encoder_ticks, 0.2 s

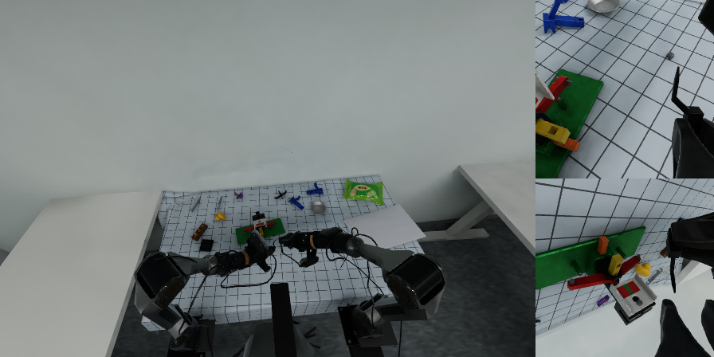R joints 28 85 -34 -88 -29 -70, 254 -50 203, 34 70 -63, -40 71 58, 22. L joints -43 95 -28 26 -30 -13, 241 2 147, 40 -71 -57, -87 -49 0, 9. Camera -113 7 984, 66 -1 -75, -5 -100 -3
2370,3017,1662,1044,1722,1252,22,1557,3130,1725,2342,1708,1897,9

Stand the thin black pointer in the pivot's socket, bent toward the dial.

2396,3054,1656,1130,1737,1176,21,1557,3130,1725,2342,1708,1897,0
